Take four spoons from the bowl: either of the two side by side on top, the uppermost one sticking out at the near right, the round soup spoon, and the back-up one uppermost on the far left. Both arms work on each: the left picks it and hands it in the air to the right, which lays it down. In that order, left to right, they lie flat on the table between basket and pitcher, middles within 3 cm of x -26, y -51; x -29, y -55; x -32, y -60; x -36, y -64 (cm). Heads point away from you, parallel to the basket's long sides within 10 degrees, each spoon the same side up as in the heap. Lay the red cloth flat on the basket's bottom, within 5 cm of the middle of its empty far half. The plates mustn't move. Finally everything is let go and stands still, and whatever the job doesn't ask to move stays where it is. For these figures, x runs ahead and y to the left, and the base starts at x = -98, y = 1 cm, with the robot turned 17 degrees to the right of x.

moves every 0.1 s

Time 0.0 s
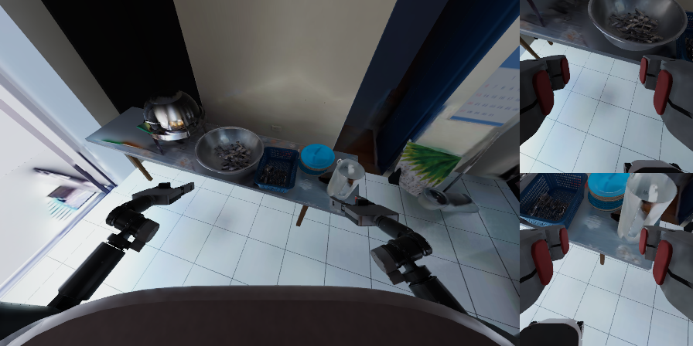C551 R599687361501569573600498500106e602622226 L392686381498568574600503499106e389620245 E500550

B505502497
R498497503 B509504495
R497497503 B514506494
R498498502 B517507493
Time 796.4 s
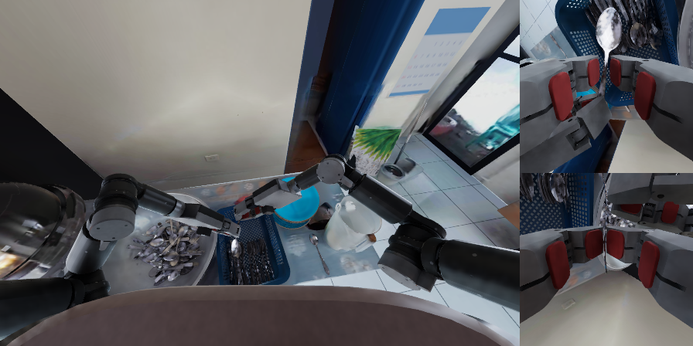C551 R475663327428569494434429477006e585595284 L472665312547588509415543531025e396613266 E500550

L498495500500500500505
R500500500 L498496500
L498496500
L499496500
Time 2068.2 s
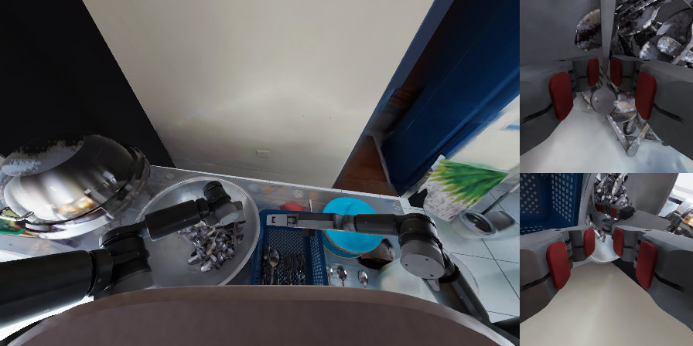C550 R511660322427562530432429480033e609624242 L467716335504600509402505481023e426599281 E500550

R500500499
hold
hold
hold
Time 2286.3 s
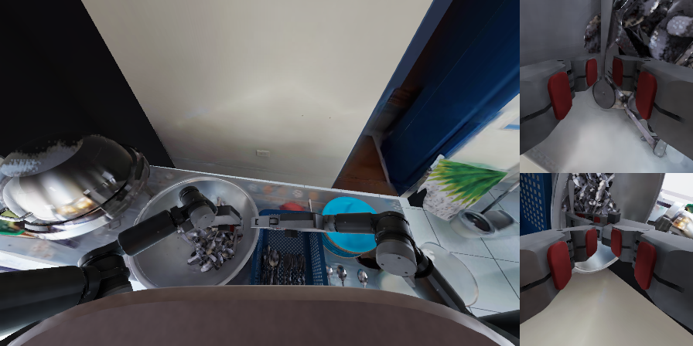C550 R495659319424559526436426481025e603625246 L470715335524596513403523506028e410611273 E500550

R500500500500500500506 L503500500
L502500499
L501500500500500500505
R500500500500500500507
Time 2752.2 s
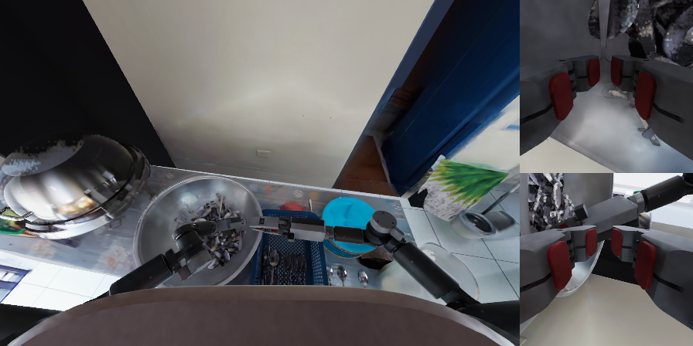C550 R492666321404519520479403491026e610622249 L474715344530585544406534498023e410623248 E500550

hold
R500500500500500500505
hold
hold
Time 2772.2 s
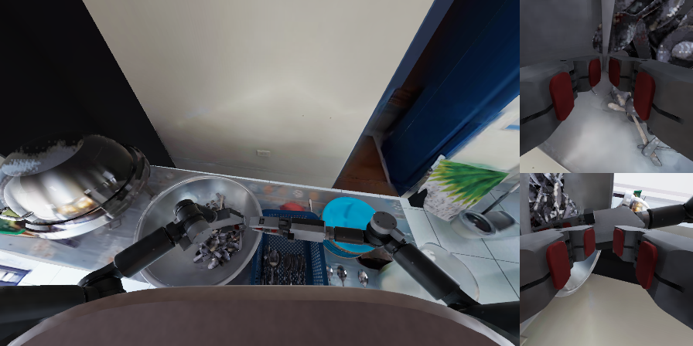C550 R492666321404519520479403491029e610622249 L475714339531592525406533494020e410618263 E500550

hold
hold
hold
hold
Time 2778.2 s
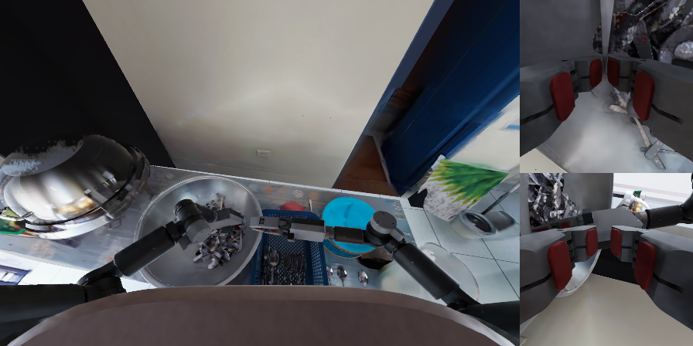C550 R492666321404519520479403491028e610622249 L475715339532592524406534496019e410618263 E500550

R500501500500500500506
hold
L501501501
hold
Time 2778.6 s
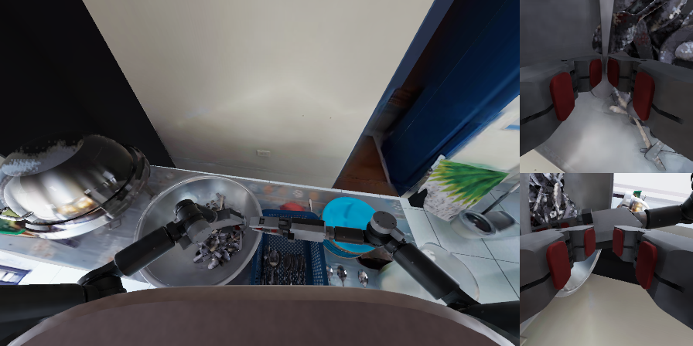C550 R492666321404519520479403491032e610622249 L475716339532592524406534496019e410618263 E500550

L501501500
hold
L501501500
R500500500500500500506 L500502501
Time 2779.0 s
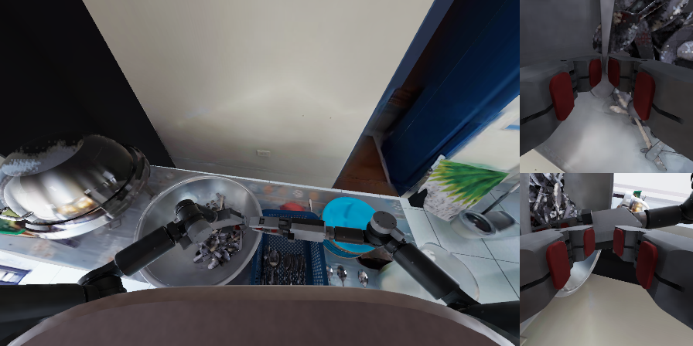C550 R492666321404519520479403491033e610622249 L475716339532592524406534496018e410618263 E500550

hold
L501501500
R500500500500500500505
L501501501
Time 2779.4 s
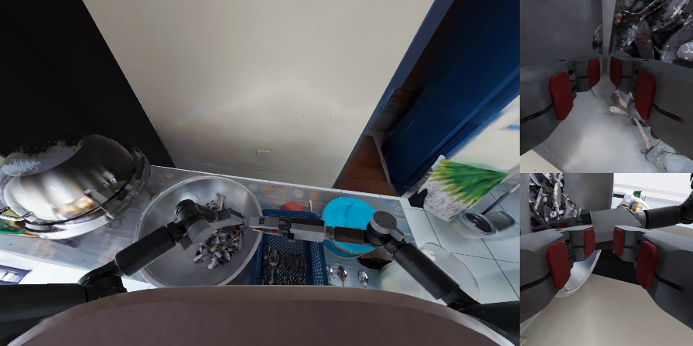C550 R492666321404519520479403491029e610622249 L476716339532592524406534496021e410617263 E500550

L501502501
L500500500
L500500500
hold
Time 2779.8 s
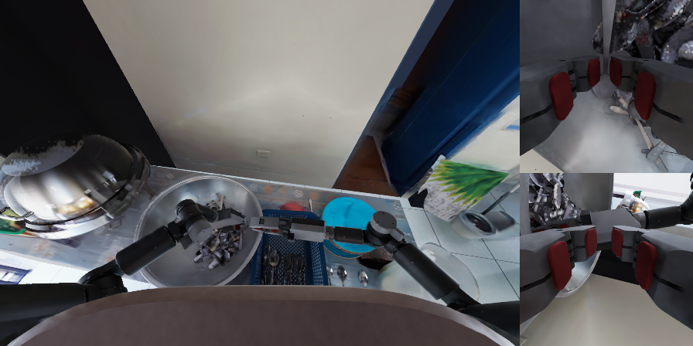C550 R492666321404519520479403491027e610622249 L476716339532592524406534496021e410617264 E500550

hold
R500500500500500500505
hold
hold
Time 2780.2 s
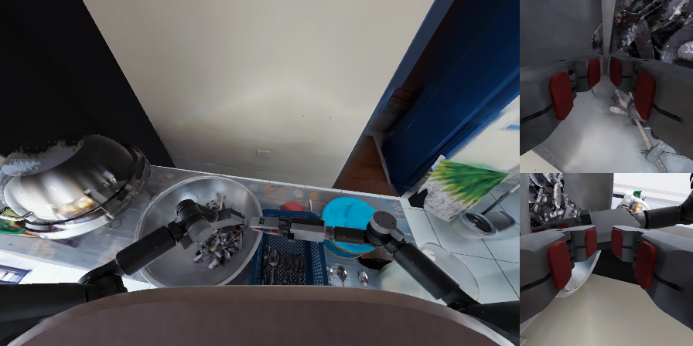C550 R492666321404519520479403491027e610622249 L476716339532592524406534496021e410617264 E500550

R500500500500500500505
hold
hold
R500500500500500500505
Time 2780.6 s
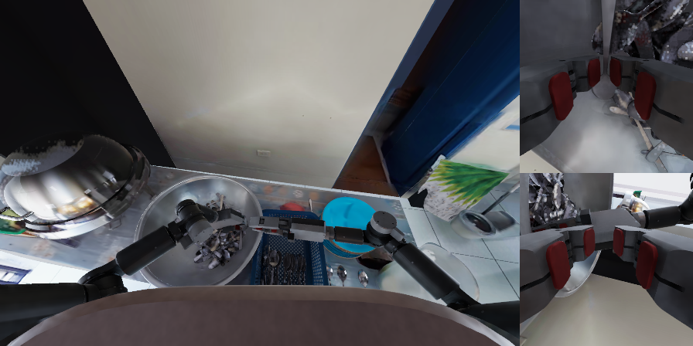C550 R492666321404519520479403491033e610622249 L476716339532592524406534496021e410617264 E500550

hold
hold
hold
R500500500500500500505
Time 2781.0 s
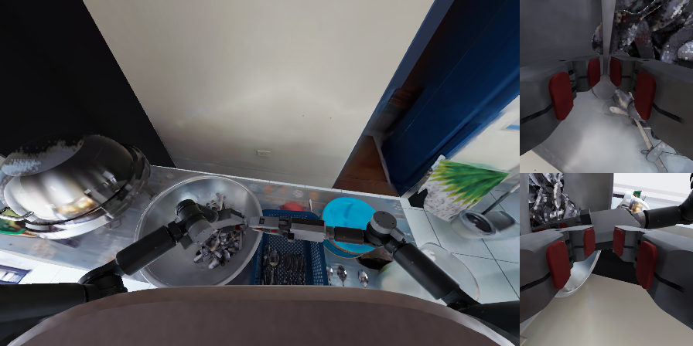C550 R492666321404519520479403491032e610622249 L476716339532592524406534496021e410617264 E500550

hold
hold
R500500500500500500506
hold
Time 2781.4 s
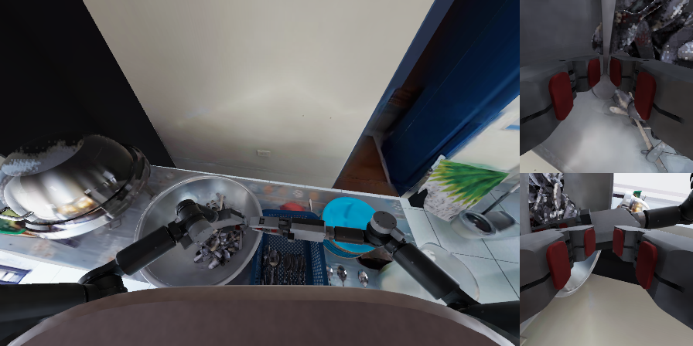C550 R492666321404519520479403491028e610622249 L476716339532592524406534496021e410617264 E500550

hold
R500500500500500500506
hold
hold
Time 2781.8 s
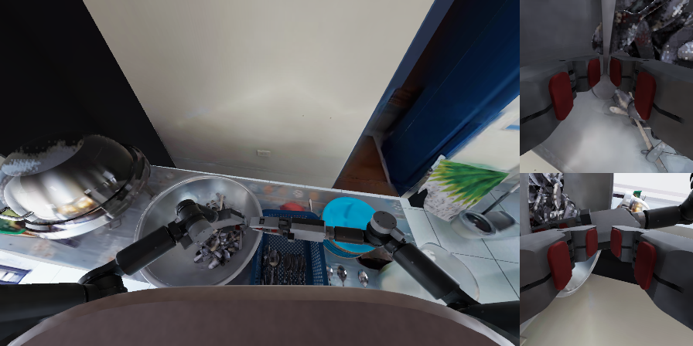C550 R492666321404519520479403491025e610622249 L476716339532592524406534496021e410617264 E500550

hold
hold
hold
hold
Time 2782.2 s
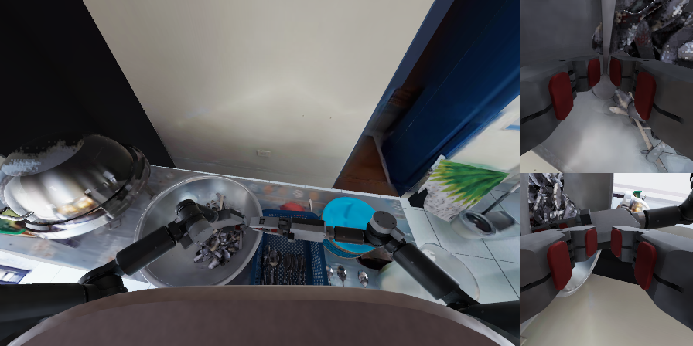C550 R492666321404519520479403491029e610622249 L476716339532592524406534496021e410617264 E500550

R500500500500500500506
hold
hold
R500500500500500500506
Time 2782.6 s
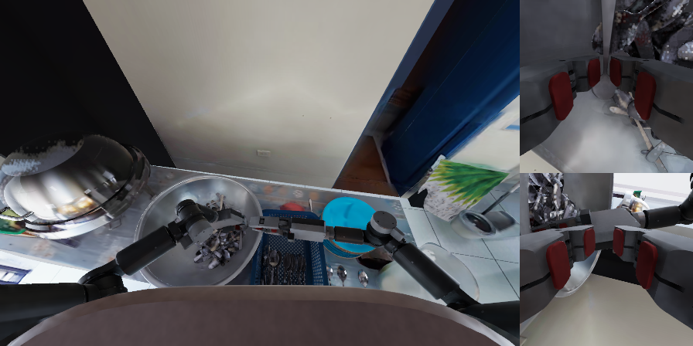C550 R492666321404519520479403491032e610622249 L476716339532592524406534496021e410617264 E500550

hold
hold
hold
hold
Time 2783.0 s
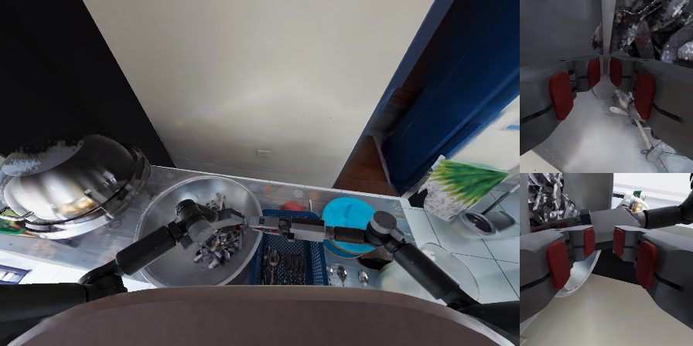C550 R492666321404519520479403491030e610622249 L476716339532592524406534496021e410617264 E500550

hold
hold
hold
hold
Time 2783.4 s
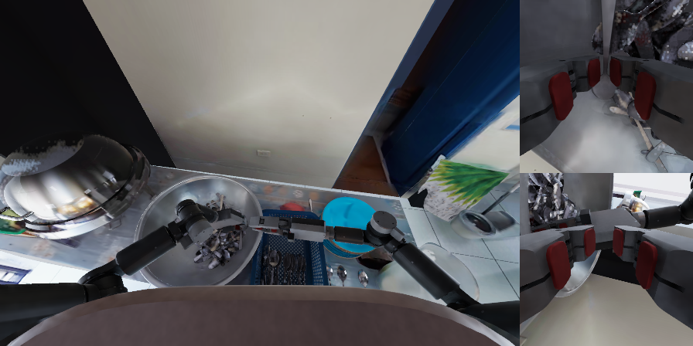C550 R492666321404519520479403491031e610622249 L476716339532592524406534496021e410617264 E500550

hold
R500500500500500500506
hold
hold
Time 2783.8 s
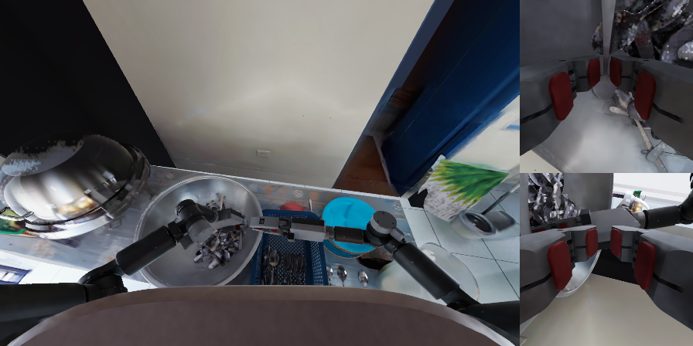C550 R492666321404519520479403491024e610622249 L476716339532592524406534496021e410617264 E500550

R500500500500500500505
hold
hold
hold
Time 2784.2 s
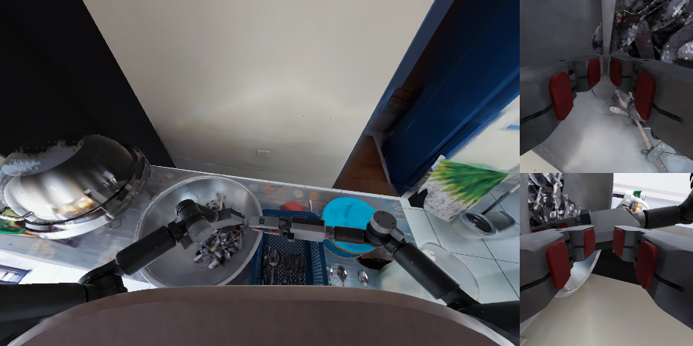C550 R492666321404519520479403491032e610622249 L476716339532592524406534496021e410617264 E500550

hold
hold
hold
hold
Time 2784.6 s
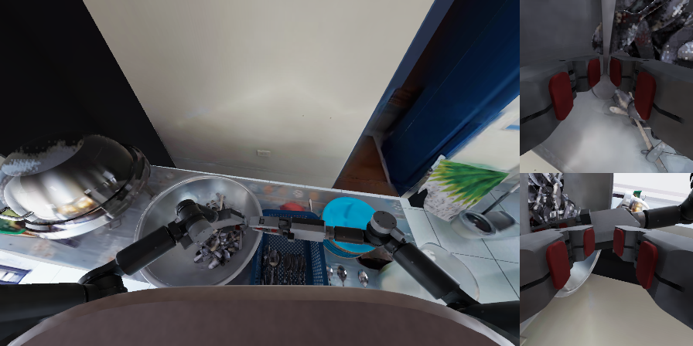C550 R492666321404519520479403491031e610622249 L476716339532592524406534496021e410617264 E500550

hold
hold
R500500500500500500505
hold
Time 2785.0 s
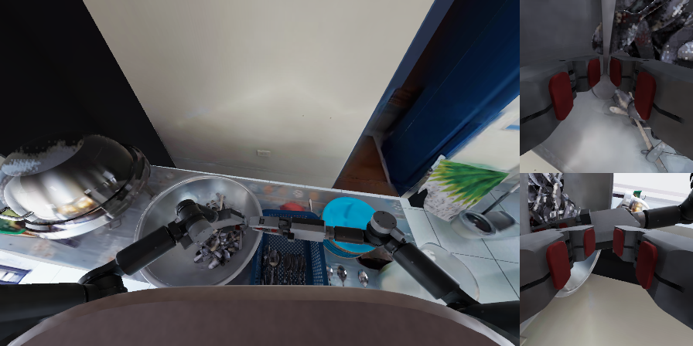C550 R492666321404519520479403491032e610622249 L476716339532592524406534496021e410617264 E500550

hold
R500500500500500500505
hold
hold
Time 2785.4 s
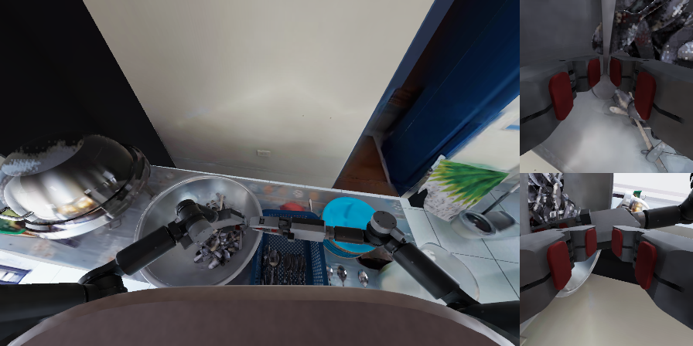C550 R492666321404519520479403491027e610622249 L476716339532592524406534496021e410617264 E500550

hold
R500500500500500500506
hold
hold
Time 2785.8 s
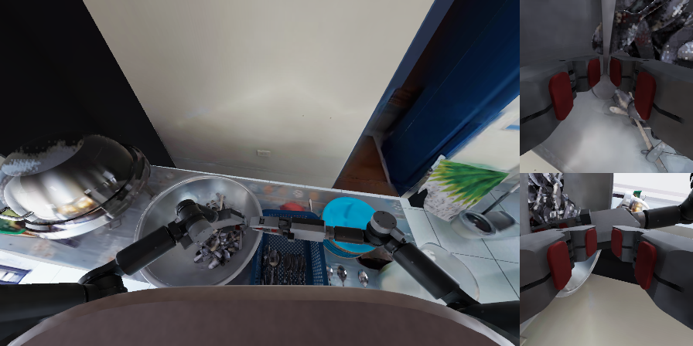C550 R492666321404519520479403491030e610622249 L476716339532592524406534496021e410617264 E500550

R500501500500500500506
R500500500
hold
R500501500500500500505
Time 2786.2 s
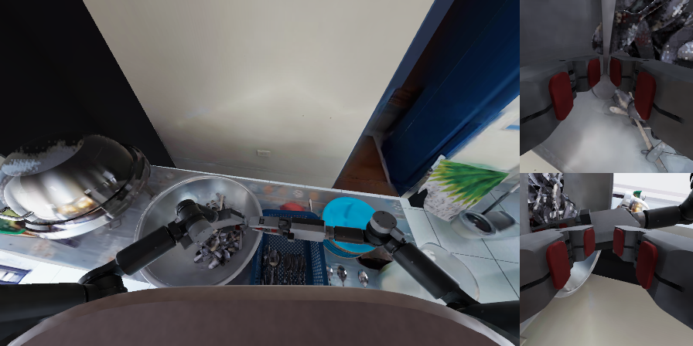C550 R492666321404519520479403491032e610622249 L476716339532592524406534496021e410617264 E500550

R500500500
hold
hold
R500500500500500500505
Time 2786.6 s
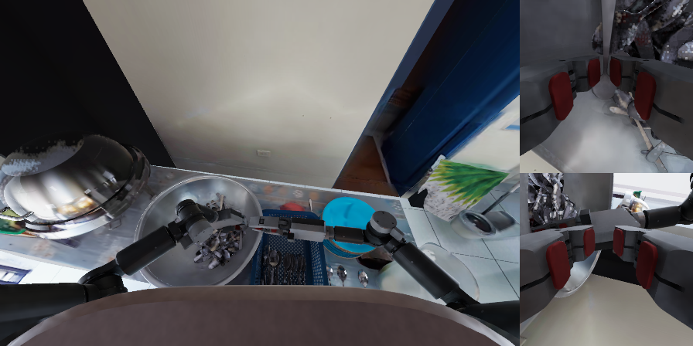C550 R492666321404519520479403491032e609622249 L476716339532592524406534496021e410617264 E500550

hold
hold
R500500500500500500506
hold
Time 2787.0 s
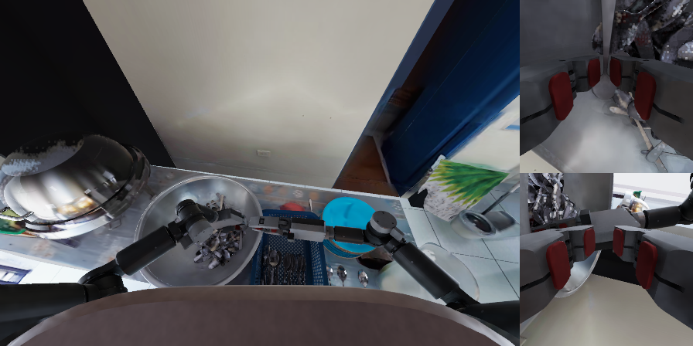C550 R492666321404519520479403491029e610622249 L476716339532592524406534496021e410617264 E500550

hold
hold
hold
hold
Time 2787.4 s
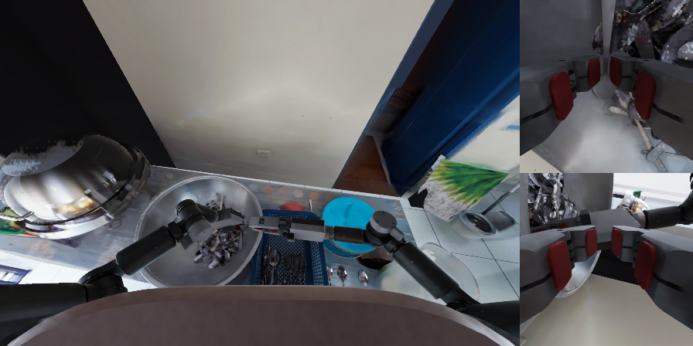C550 R492666321404519520479403491028e610622249 L476716339532592524406534496021e410617264 E500550

hold
hold
hold
hold
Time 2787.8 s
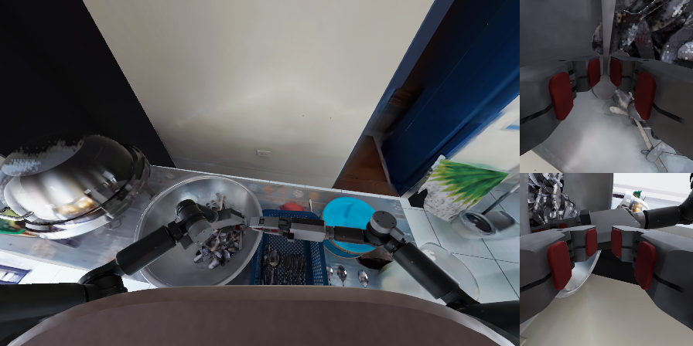C550 R492666321404519520479403491029e610622249 L476716339532592524406534496021e410617264 E500550

R500500500500500500506
hold
hold
R500500500500501500506
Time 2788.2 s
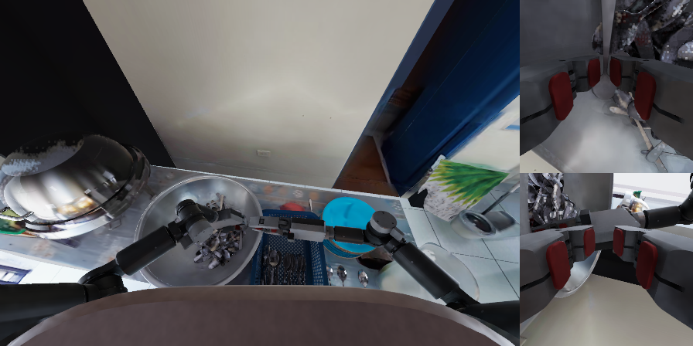C550 R492666322404519520479403491032e610622249 L476716339532592524406534496021e410617264 E500550

hold
hold
hold
hold
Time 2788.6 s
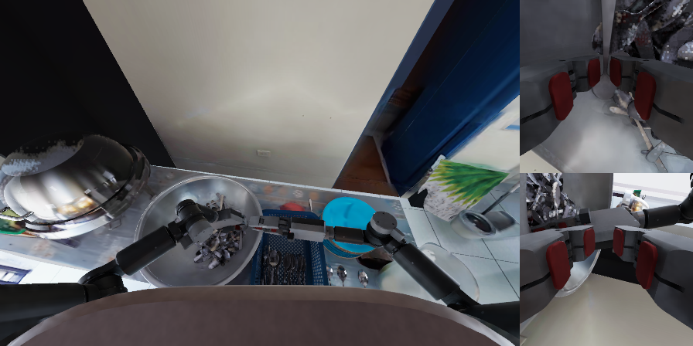C550 R492665322404519520479403491030e609622249 L476716339532592524406534496021e410617264 E500550

hold
hold
R501500500500500501506
hold
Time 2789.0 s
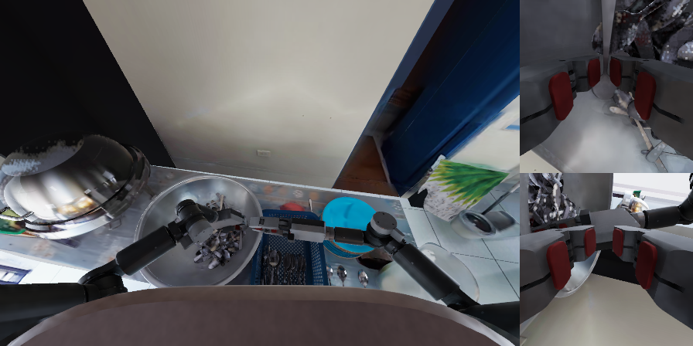C550 R492666321404519520479403491027e609622249 L476716339532592524406534496021e410617264 E500550

hold
R500500501500500500507
hold
hold
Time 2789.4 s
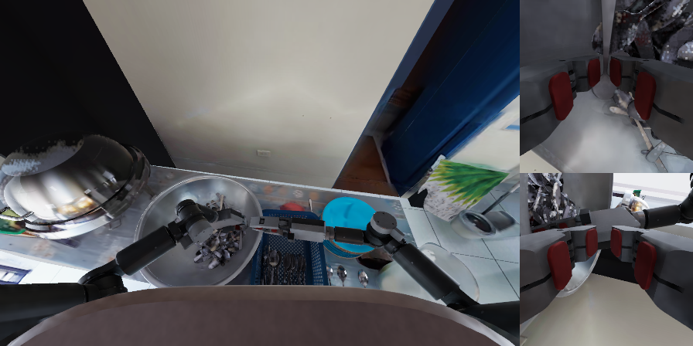C550 R492666321404519520479403491025e609622249 L476716339532592524406534496021e410617264 E500550

R500500500500500500505
hold
hold
hold
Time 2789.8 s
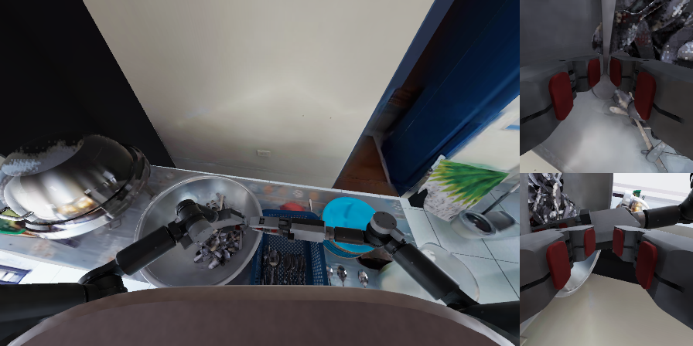C550 R492666321404518520479403491032e609622249 L476716339532592524406534496021e410617264 E500550

hold
hold
hold
R500500500500500500505
